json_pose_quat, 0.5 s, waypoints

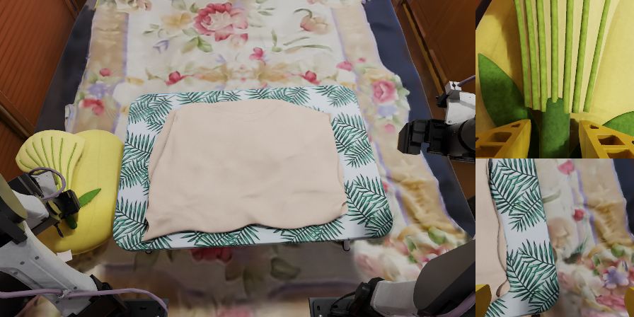R 300 -397 501, 40 -6 -91, -16 -99 -1, 94. L 295 488 219, 51 25 -83, 45 -89 0, 34. Camera -44 4 1065, 49 -1 -87, -1 -100 0
{"right": {"position": [0.300, -0.397, 0.501], "rotation": [0.014, 0.975, -0.081, 0.207], "gripper": 0.094}, "left": {"position": [0.295, 0.488, 0.219], "rotation": [0.066, -0.930, -0.220, -0.288], "gripper": 0.034}}

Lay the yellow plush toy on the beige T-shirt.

{"right": {"position": [0.300, -0.397, 0.500]}, "left": {"position": [0.312, 0.496, 0.211], "rotation": [0.064, -0.930, -0.225, -0.282], "gripper": 0.027}}
